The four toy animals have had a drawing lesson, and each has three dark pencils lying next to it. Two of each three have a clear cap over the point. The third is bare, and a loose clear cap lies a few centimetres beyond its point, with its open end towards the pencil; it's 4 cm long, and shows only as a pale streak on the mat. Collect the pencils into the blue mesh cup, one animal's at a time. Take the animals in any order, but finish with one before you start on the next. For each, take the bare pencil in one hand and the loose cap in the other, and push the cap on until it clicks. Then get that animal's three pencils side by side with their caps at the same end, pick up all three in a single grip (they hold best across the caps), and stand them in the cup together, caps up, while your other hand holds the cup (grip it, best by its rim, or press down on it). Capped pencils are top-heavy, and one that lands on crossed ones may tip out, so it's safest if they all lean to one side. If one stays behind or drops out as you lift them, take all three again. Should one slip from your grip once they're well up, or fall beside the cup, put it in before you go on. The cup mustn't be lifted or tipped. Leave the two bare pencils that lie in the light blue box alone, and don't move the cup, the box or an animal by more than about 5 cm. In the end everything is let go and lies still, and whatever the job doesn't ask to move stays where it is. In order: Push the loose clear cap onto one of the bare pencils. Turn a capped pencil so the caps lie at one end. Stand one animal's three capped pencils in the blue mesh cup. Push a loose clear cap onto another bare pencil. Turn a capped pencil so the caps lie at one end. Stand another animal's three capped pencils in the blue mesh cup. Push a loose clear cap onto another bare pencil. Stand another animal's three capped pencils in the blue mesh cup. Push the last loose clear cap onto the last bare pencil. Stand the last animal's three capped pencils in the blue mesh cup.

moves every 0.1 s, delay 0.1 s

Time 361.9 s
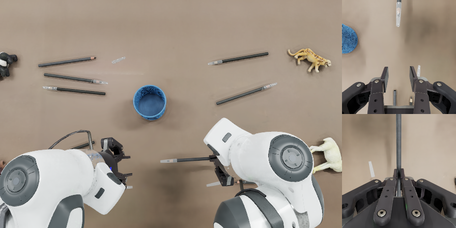C583 R528700247481598497494502600007e595582157 L474695242531595501511498401040e409582143

R519501514496548492493 L497502495502503499500
R521503520496555489493 L497500496502502499500
R520504525496559489493 L497500496502502499500
R518506528497561490493 L497500496502502499500
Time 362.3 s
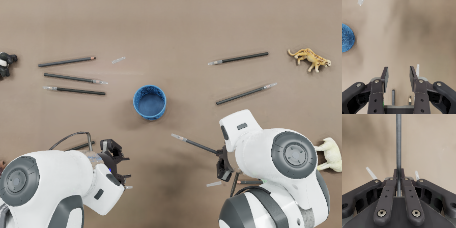C583 R534700250486599500545507589007e595582158 L473696241531595500510497401040e409582143

R516508531498562491493 L497500496
R516510532499563491493 L497499496
R516510533501563491493 L498498497
R515509533502563491493 L499497498
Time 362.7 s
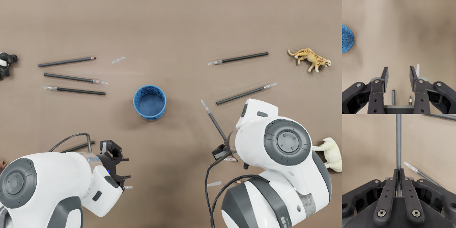C583 R539701257495600502591503541007e595584163 L472697240531595501508498400040e409582142

R515509533504563492493 L500498499
R514508533505563492493
R513509532507563492493
R513509532509562492493 L502501500
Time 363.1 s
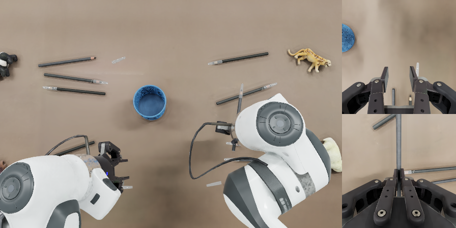C583 R545703265505600504596496473007e594586169 L472696240531595502508499400040e409582140

R512509531511561492493 L502501500
R511509531512561493493 L502501500
R509511527511551493493
R507514524509542494493
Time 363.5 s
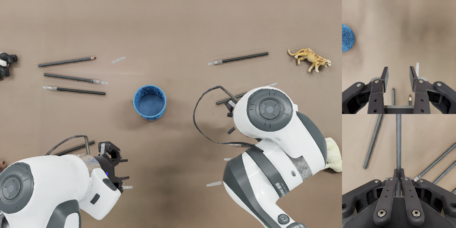C583 R549705272514599505559496419007e593588175 L472696240531595502508499400040e409582140

R504523519507526495493
R502532515505513496493
R500533511504505496493
R498531510504501497493
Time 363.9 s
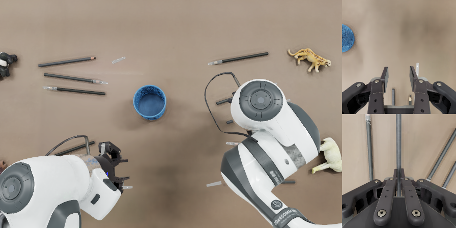C583 R551711275518598504533498406007e591590180 L472696240531595502508499400040e409582140

R497525510504500497493
R496519509504499497493
R496512509504499498493
R496507509505499498493
